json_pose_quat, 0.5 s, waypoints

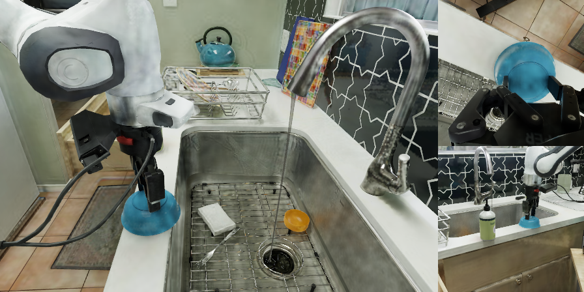R 397 -139 45, 2 0 -100, 42 91 1, 66. Camera 136 -486 394, 72 50 -48, 59 -81 3
{"arm": {"position": [0.397, -0.139, 0.045], "rotation": [0.008, 0.213, 0.977, 0.002], "gripper": 0.066}}

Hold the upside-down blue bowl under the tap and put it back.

{"arm": {"position": [0.415, -0.153, 0.089], "rotation": [0.021, 0.216, 0.976, -0.003], "gripper": 0.025}}
